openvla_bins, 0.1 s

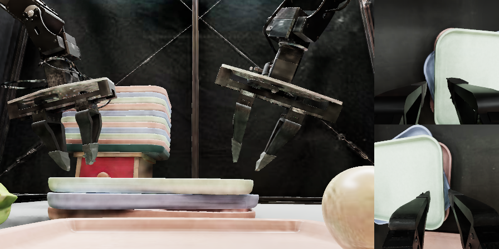R 80 46 326, -33 93 17, 92 36 -18, 24. L -162 53 360, 27 96 -6, 96 -27 1, 24. Camera 36, 1 -97 26

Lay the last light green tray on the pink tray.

128 129 127 128 128 128 122 127 129 128 128 129 129 121
